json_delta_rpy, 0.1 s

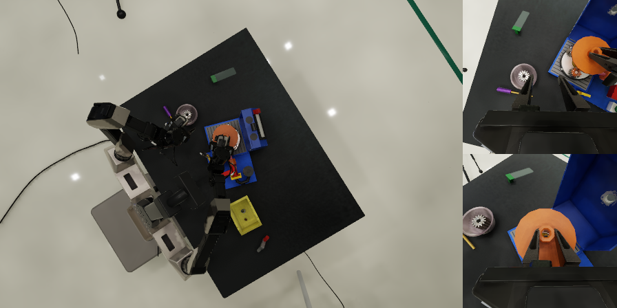R 435 119 130, 60 56 -57, 68 -73 0, 30. L 323 250 191, 72 14 -68, 20 -98 0, 53. Camera 382 -31 1459, 3 5 -100, 85 -52 0

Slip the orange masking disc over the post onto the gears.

{"right": {"position": {"x": -0.5, "y": -0.1, "z": -2.4}, "rotation": {"roll": 0.3, "pitch": -0.1, "yaw": 0.2}, "grip": 0.00}, "left": {"grip": 0.53}}
